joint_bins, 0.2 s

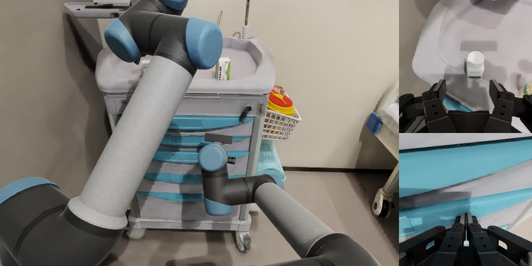R joints -170 -83 108 -163 -105 13, 629 -66 650, 75 -13 -65, -17 -98 0, 1. L joints -215 -74 30 -70 -48 -56, 635 166 1034, 63 37 -68, 50 -86 0, 58. Camera -104 -12 1270, 83 3 -56, 3 -100 0

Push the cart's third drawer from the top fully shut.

128 129 128 127 128 128 0 128 128 128 128 128 128 174
